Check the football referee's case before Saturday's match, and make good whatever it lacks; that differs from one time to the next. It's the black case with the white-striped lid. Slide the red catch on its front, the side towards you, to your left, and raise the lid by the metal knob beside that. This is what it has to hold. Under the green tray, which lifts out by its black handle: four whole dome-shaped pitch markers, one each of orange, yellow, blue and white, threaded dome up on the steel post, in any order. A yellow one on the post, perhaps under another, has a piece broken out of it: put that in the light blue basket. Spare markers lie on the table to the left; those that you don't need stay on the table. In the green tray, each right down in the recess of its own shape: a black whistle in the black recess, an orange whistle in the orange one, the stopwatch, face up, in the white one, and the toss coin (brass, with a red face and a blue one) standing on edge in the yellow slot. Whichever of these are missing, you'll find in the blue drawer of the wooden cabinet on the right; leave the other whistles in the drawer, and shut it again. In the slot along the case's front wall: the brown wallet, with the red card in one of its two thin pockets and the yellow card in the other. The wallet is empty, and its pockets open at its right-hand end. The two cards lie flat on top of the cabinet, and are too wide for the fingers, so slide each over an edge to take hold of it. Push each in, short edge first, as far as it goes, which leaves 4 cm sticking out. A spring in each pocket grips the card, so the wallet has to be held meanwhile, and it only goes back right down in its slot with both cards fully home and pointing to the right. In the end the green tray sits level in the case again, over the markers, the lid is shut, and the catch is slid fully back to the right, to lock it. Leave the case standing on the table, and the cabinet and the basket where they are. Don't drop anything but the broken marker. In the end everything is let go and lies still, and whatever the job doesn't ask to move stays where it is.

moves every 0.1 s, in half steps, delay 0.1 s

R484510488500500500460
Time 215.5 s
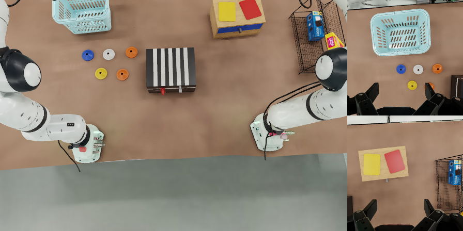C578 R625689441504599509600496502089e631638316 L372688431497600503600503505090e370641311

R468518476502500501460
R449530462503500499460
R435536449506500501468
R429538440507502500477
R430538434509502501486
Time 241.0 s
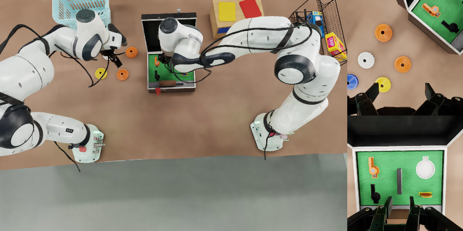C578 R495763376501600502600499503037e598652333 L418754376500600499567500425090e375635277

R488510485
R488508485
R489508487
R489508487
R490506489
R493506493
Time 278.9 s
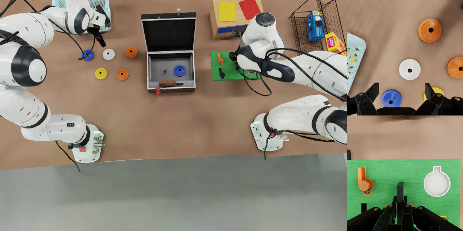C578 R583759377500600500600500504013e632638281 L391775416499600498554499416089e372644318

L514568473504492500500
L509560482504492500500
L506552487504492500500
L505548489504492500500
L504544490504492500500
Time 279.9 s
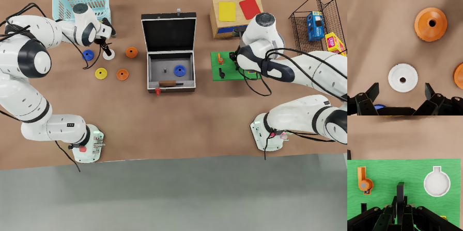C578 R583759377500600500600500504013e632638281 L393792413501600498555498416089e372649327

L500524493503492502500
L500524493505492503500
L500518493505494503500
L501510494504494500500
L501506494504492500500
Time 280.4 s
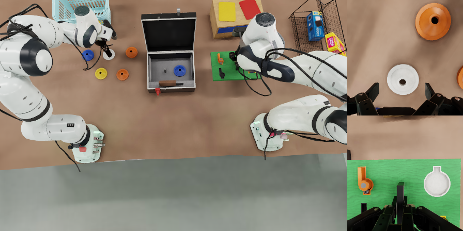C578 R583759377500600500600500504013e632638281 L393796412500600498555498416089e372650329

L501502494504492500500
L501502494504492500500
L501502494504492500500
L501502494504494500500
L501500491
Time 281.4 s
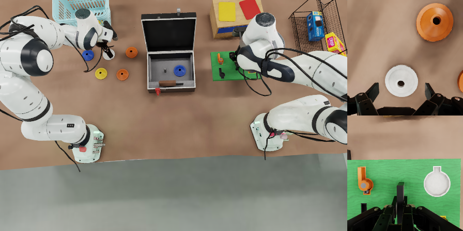C578 R583759377500600500600500504013e632638281 L393797412500600500558500418089e373650329

L498496499
hold
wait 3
L500520500
L497538501
L498552503
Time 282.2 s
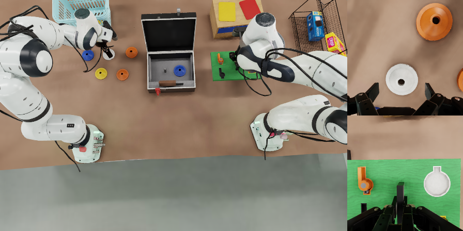C578 R583759377500600500600500504013e632638281 L393796411500600500557500418089e373650328

L500560507
L504560509
L505554510
L506540513
L507526516
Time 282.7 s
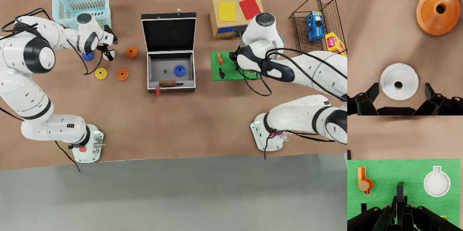C578 R583759377500600500600500504013e632638281 L392804410500600500557500418089e373653332

L506516518
L505512519
L505510519
L504510516
L504510512
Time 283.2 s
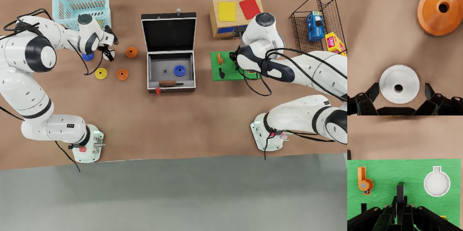C578 R583759377500600500600500504013e632638281 L392805411500600500557500418089e373654333

L503508507
L501504503500500500460
L500500500500500500460
L498498499500500500460
L502502492498500499460
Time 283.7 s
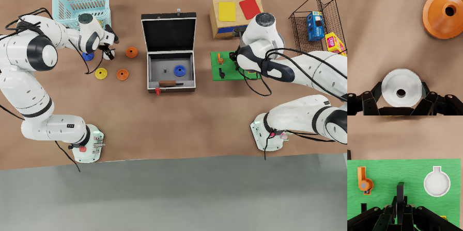C578 R583759377500600500600500504013e632638281 L392806413500600501558501418077e373655335

L504502490497500501460
L504502490497500501460
L504502490497500501460
L504502490
L501502491
L501502491
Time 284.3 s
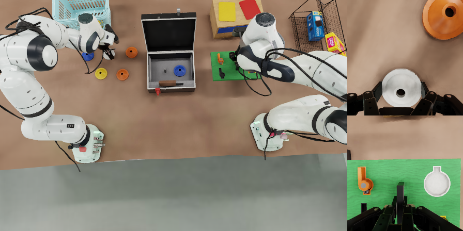C578 R583759377500600500600500504013e632638281 L393806413500600501558501418076e373655335

L499502490
L499480490
L499460490
L500418493
L499380497
L508356495
L518348490
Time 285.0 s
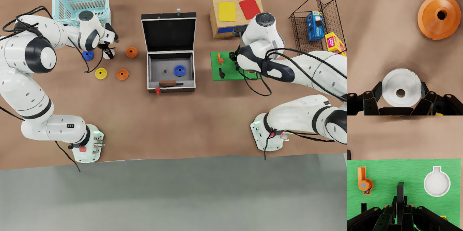C578 R583759377500600500600500504013e632638281 L393800412498600498557500418076e374652331

L536370472
L551398459
L564430445
L573450442
L578462442
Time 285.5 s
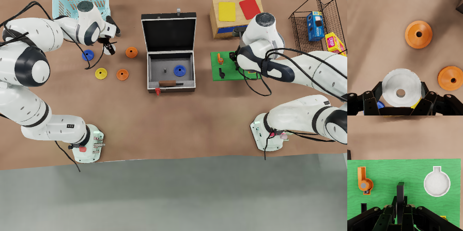C578 R583759377500600500600500504013e632638281 L402783408498600499557500418076e375644319

L579464443
L577462446
L576460445
L575460447
L575460447
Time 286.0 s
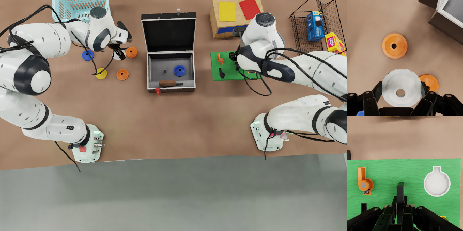C578 R583759377500600500600500504013e632638281 L418780398498600499557500418076e379642314

L575460447
L576460448
L579462452
L579462455
L582466461
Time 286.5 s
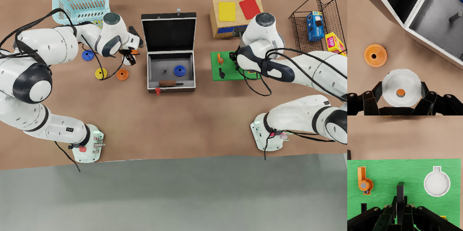C578 R583759377500600500600500504013e632638281 L434777389498600499557500418076e382641309

L585466468
L588468479
L593470489
L596476500
L600484509
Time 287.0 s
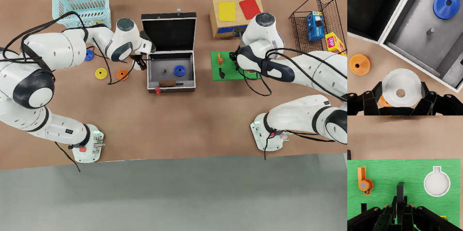C578 R583759377500600500600500504013e632638281 L450774381499600499557500418076e385641308

L603490516
L605494520
L607496521
L607496521
L604506521
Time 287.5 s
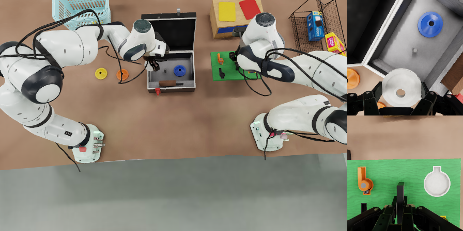C578 R583759377500600500600500504013e632638281 L467774380499600500558500418076e391645314

L601514522
L582540522
L563556524
L538548526
L526546530
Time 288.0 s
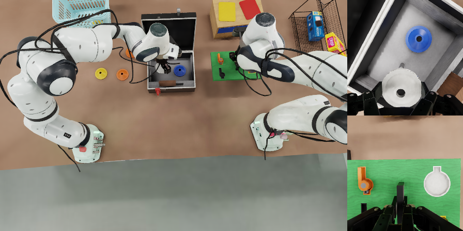C578 R583759377500600500600500504013e632638281 L481781379498600499557500418076e398652322

L521538531503500495490
L519532530504500493490
L520526529506500494490
L518512528506500494490
L518508528506500494490
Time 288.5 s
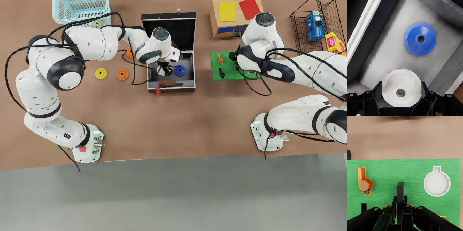C578 R583759377500600500600500504013e632638281 L482791379497600497558499418076e401657328

L518504528506500494490
L516504528506500494490
L516506528506500494490
L516506528506500494490
L516508528506500494490
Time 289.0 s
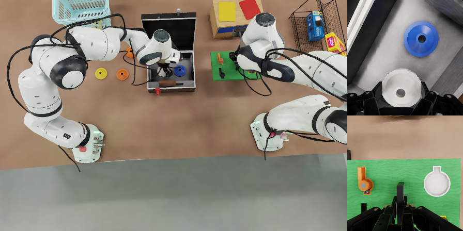C578 R583759377500600500600500504013e632638281 L482794379497600497558499418076e402658329

L517502527506500494490
L517496527506500494490
L513492524505500496490
L513492522503500495490
L513492522503500495490
L511492521503500495490
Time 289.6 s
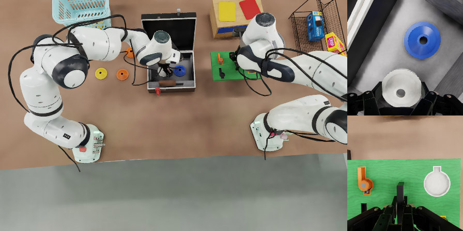C578 R583759377500600500600500504013e632638281 L483796380498600498558500418076e403659330

L508494517
L504496509
L502498504
hold
hold
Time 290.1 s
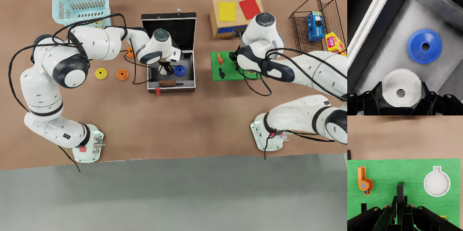C578 R583759377500600500600500504013e632638281 L484795383500600500558500419076e403660330

hold
L502502501
L503504502
L503510502
L503514502
L503520502
L501522503
L501524503
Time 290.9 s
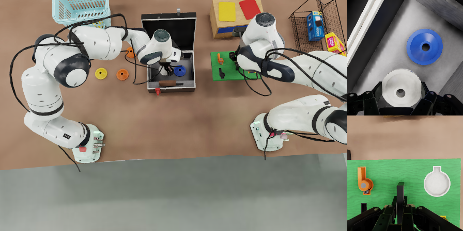C578 R583759377500600500600500504013e632638281 L484797383500600499558499418076e403661331

L501524503
L502524501
L503522499
L503518499
L500518500
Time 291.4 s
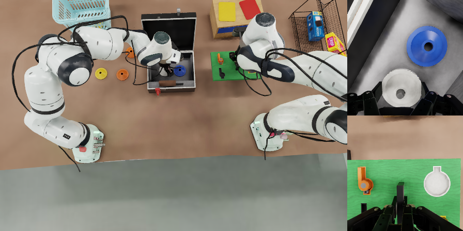C578 R583759377500600500600500504013e632638281 L484801383500600499557499418076e404663333

L500518500
L500516500
L500510500
L502506501
hold
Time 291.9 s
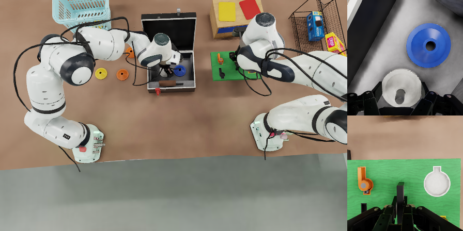C578 R583759377500600500600500504013e632638281 L484804383500600499557499418076e405665334

hold
hold
L500500500502498501514
L500500500502498501514
L501500498502498501514
L501500498502498501509
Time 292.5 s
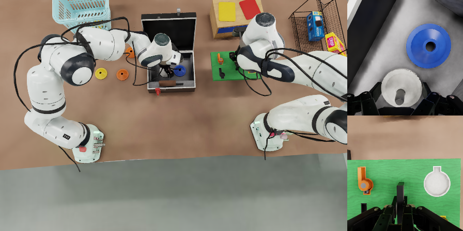C578 R583759377500600500600500504013e632638281 L484804383500600499557499418085e405665334

hold
hold
hold
hold
hold
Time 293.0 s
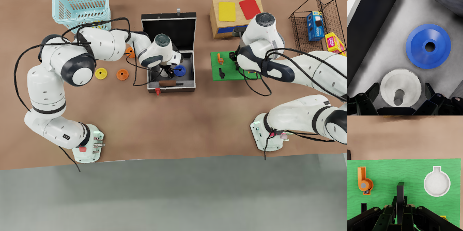C578 R583759377500600500600500504013e632638281 L484805383500600500557500418090e405664333

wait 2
L496478500
L496458500
L491422499
L485388493
L475364487
L468350480495500501500
L446368477493502500500
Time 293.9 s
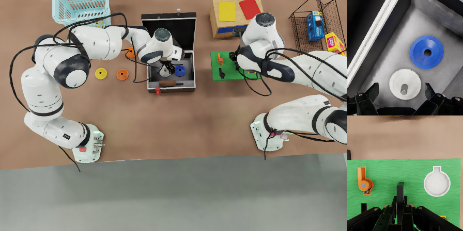C578 R583759377500600500600500504013e632638281 L486791386501600503559502419090e402659329

L428390472492504502500
L406428470492506502500
L393454468492506502500
L384474467492506502500
L383486466492504502500
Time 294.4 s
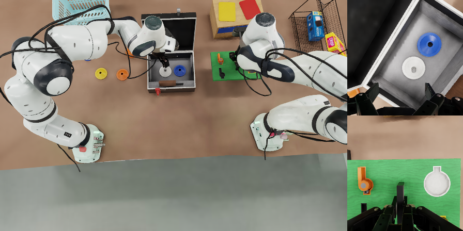C578 R583759377500600500600500504013e632638281 L476775387500600503559502419090e394649320

L384490467493504500500
L389490470495504497500
L391492471497506498500
L391492471498506496500
L392496469498506496500
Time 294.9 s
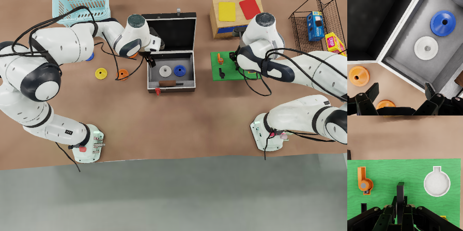C578 R583759377500600500600500504013e632638281 L457774386499600501559501419090e388644313

L390500468
L390504468
L392508467
L394514463
L396516462
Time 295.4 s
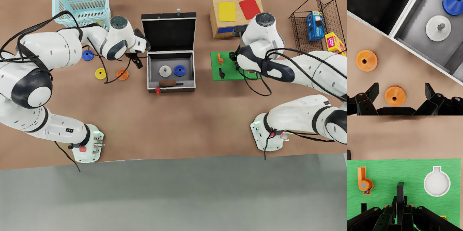C578 R583759377500600500600500504013e632638281 L440775385499600500558501419090e383640307

L398522459
L400524460
L406536462
L417544463
L440536468
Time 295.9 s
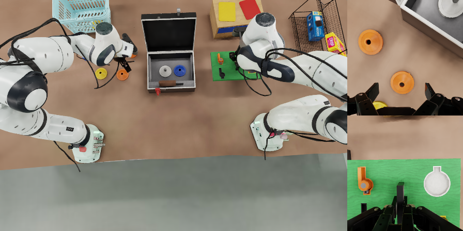C578 R583759377500600500600500504013e632638281 L424781381499600500558501419090e380639303

L460540473
L475542480
L482546484
L482546487
L483536490
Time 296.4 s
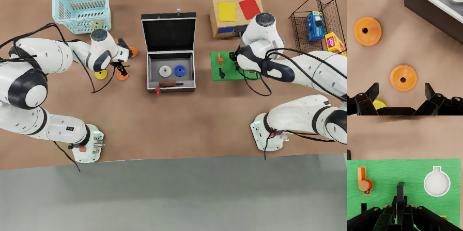C578 R583759377500600500600500504013e632638281 L419788379500600501558500419090e380639305

L485532491
L486528492
L489526491
L489526491
L489526491
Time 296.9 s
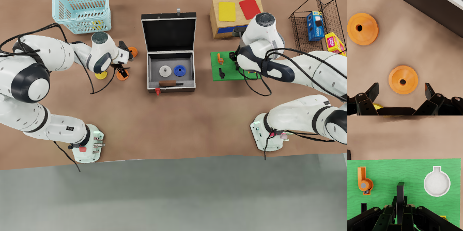C578 R583759377500600500600500504013e632638281 L418792379501600500557500418090e380641309

L489526491
L489520491
L491514492
L491510492
L493506493
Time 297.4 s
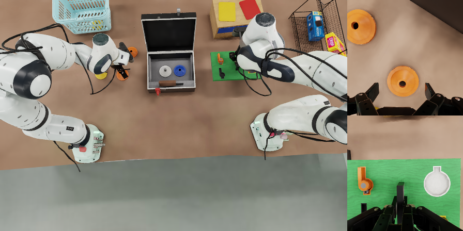C578 R583759377500600500600500504013e632638281 L418795378501600500557500418090e380642312

L493504493
L493504493
L493504493
L493504493
L494502494
L499500495
hold
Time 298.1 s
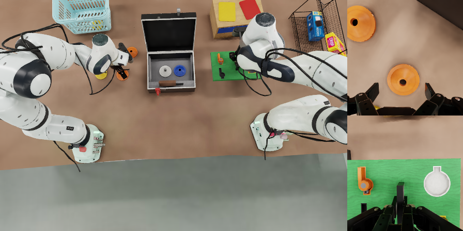C578 R583759377500600500600500504013e632638281 L416796378500600500557500418090e380642312

L504498498
hold
hold
hold
hold
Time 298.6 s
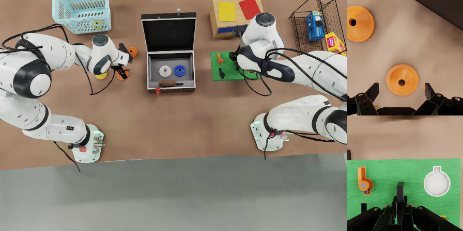C578 R583759377500600500600500504013e632638281 L417796378501600500557499418090e380642313

hold
L498516499
L498534499
L497548501
L499558502
L498556503
L501552505
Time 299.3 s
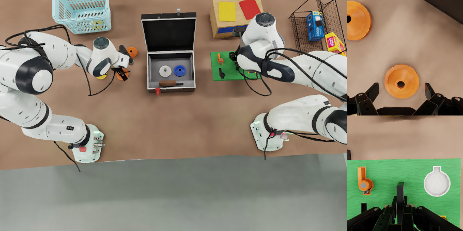C578 R583759377500600500600500504013e632638281 L416801377501600501557500418090e380643316

L505536508
L506522509
L507512511
L506508513
L505506515
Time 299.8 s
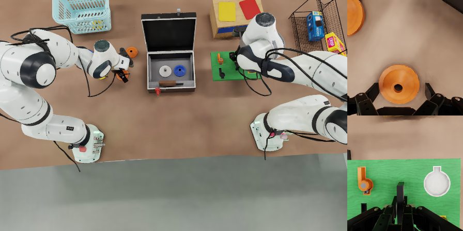C578 R583759377500600500600500504013e632638281 L416806376501600500557499418090e380646321

L503506514
L504506512
L503506507
L501506503499500502460
L498504499499500502460
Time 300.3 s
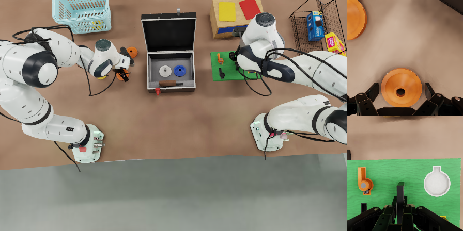C578 R583759377500600500600500504013e632638281 L417806378501600500557500418089e381646322

L498500499499500502460
L497496493499500502460
L497498489497500501460
L496498491497500501460
L496498491497500501460
